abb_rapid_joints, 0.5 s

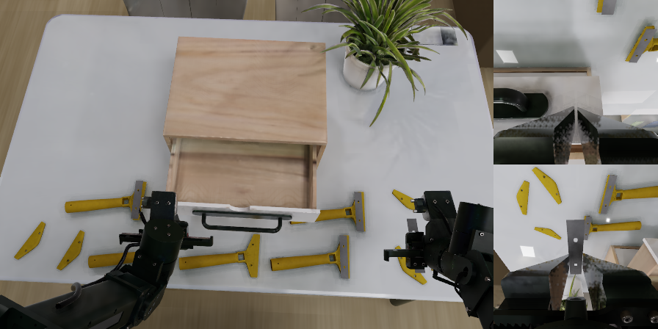R joints -14 81 47 -30 -5 -15, 312 -320 234, 39 1 -92, -2 100 0, 17. L joints -24 104 34 26 -16 -15, 371 137 170, 71 -3 -71, 5 100 1, 3. Camera 154 -14 969, 39 1 -92, 1 -100 -1
T_ROB_R: MoveAbsJ [-14.5,81.4,47.0,-30.2,-5.1,-14.5], vmax, fine, tool0;
T_ROB_R: g_MoveTo 16.8;
T_ROB_L: MoveAbsJ [-24.3,104.1,33.8,25.9,-16.0,-15.3], vmax, fine, tool0;
T_ROB_L: g_MoveTo 3.3;

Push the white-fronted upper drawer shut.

T_ROB_R: g_MoveTo 1.3;
T_ROB_L: MoveAbsJ [-20.2,113.1,48.6,20.8,-13.0,-12.4], vmax, fine, tool0;
T_ROB_L: g_MoveTo 3.0;
